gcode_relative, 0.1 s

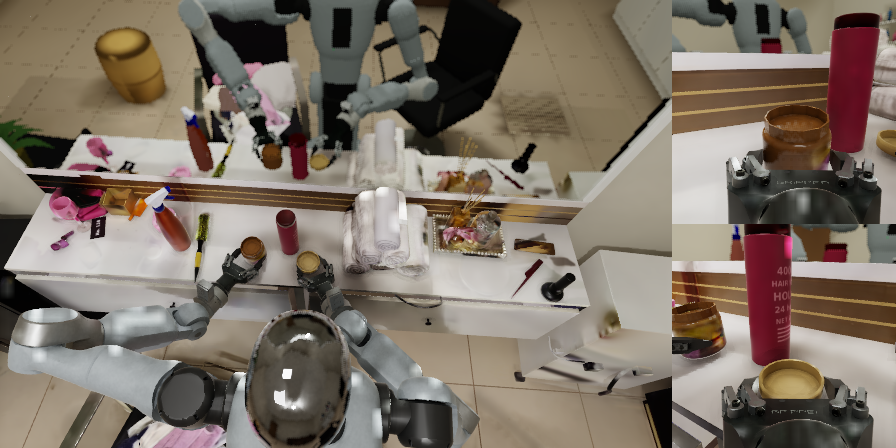R 477 60 16, 83 47 -29, 49 -87 0, 75. L 492 236 32, 88 -43 -20, -43 -90 0, 75. Camera -103 -40 1176, 53 1 -85, 6 -100 2

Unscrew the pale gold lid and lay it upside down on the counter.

T1 G91 G1 X0.4 Y0.5 Z-2.6 A0.0 B0.0 C0.0 S34.2
T2 G91 G1 X0.4 Y0.5 Z-2.7 A-0.1 B-0.2 C0.0 S34.2
